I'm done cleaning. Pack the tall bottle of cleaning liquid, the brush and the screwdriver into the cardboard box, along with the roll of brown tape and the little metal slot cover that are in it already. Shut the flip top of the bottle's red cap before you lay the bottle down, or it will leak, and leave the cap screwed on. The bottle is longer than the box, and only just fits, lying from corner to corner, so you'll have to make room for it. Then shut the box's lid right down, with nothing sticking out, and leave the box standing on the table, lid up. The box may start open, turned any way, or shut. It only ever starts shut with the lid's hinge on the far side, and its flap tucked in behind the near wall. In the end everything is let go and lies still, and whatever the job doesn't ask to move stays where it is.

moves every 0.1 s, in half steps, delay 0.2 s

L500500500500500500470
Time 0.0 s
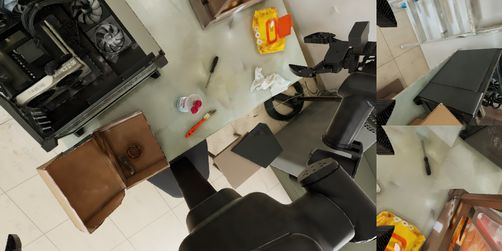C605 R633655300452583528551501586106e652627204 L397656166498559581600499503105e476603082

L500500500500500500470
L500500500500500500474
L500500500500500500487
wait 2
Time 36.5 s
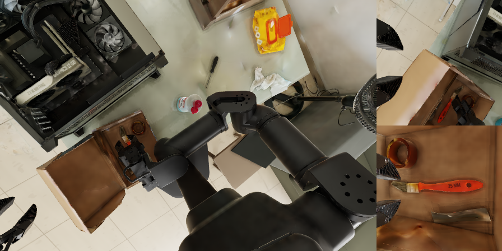C605 R484696217474595520413486452040e575632245 L425640189514596526588500452042e444570097

R494438504
R493478502
hold
hold
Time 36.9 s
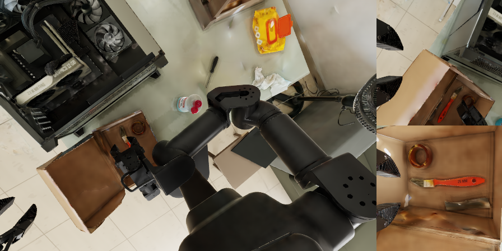C605 R483686217473594520413485452042e574630248 L425640189514596526588500452042e444570097

R502500501e499498502
R504502499496500499500e505498504
R509506499490500499500e514498509
R511508497485502501500e522496516
R518510497480504502500e531496521
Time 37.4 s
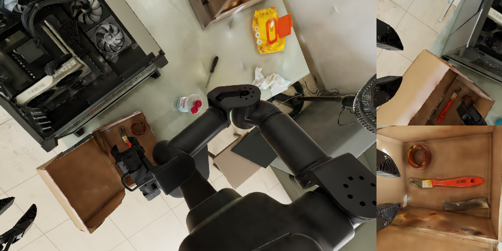C605 R484687216474595516413484453042e576629249 L425640189514596526588500452042e444570097

R520508496476504503500e539494523
R524506497472506503500e546492526
R526500498469510505500e551488529
R527494500467514506500e558484529
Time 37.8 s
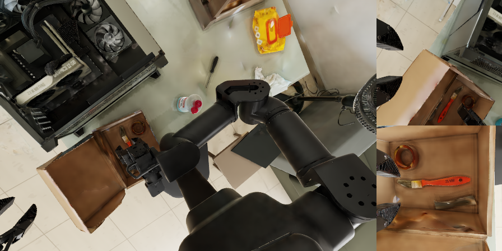C605 R488689214473596500412475459042e583628253 L425640189514596526588500452042e444570097

R527486500464516507500e562482531
R526478504461518509500e569478529
R524470510461522509500e573474528
R524460516461526510500e576470525
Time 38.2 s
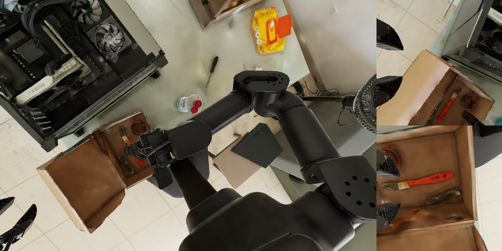C605 R493687212467591477410462477042e595625258 L425640189514596526588500452042e444570097

R522450522460530512500e581464522
R521444532463534511500e582460518
R519438540465538512500e582456514
R516432547465542512500e584452508
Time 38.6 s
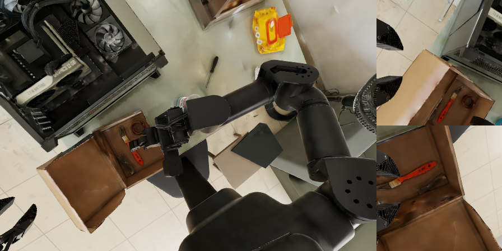C605 R498677215453579459412453509042e611618263 L425640189514596526588500452042e444570097

R519432557467544512500e585448503
R520430568469546511500e583446498
R525432573472548508500e580444492
R527434580477552507500e578442487
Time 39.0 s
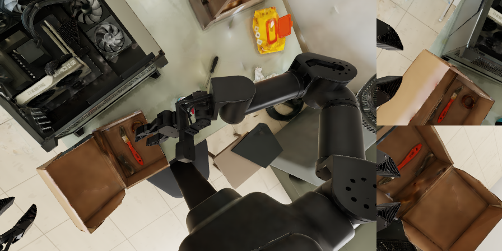C605 R501663225434563458426454548042e627608263 L425640189514596526588500452042e444570097

R532440582479552508500e576440480
R538446584479552506500e571438477
R544452584482550503500e566438473
R549458581485550499500e560440469
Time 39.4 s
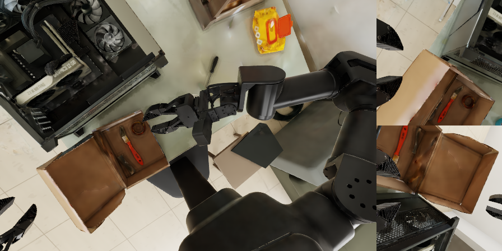C605 R507651241418553476453463580042e642597260 L425640189514596526588500452042e444570097

R554464579488550498500e555442465
R559470572489546496500e550444464
R561478564491544495500e544446462
R563482558494542494500e540450460
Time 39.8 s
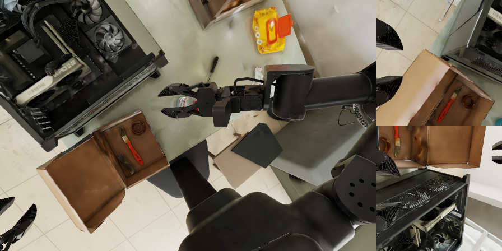C605 R519643259415553504488474596042e655584252 L425640189514596526588500452042e444570097

R565486546494538494500e534454461
R563490539494536494500e529458461
R559494532494532492500e524462466
R553496526496526492500e518466470
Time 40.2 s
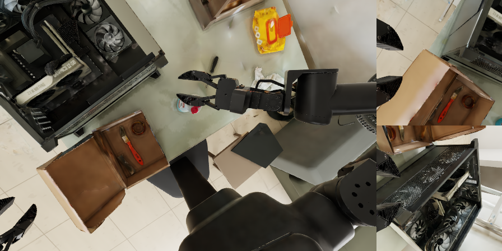C605 R530641268420557522511479597042e661576246 L425640189514596526588500452042e444570097

R546496519498522493500e515472473
R538498512497518495500e511478478
R527498509499512496500e507486484
R515498507499508497500e505492491
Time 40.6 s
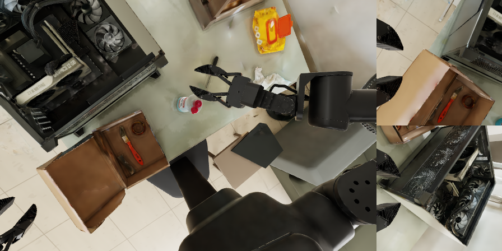C605 R540641272428561533526480595042e664570241 L425640189514596526588500452042e444570097

R506498502e501496496
hold
hold
hold
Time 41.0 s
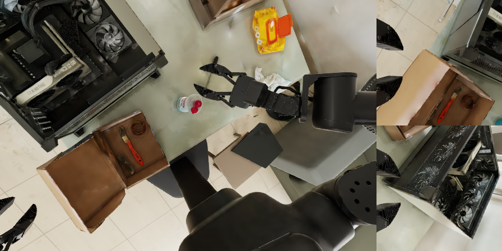C605 R541641272430562535529481594042e665569240 L425640189514596526588500452042e444570097

hold
R502502507e499502502
R501508528497510501500e494506511
R503516556493522502500e488516523
R504526577486534504500e481526534
R510534600484544505500e477536537
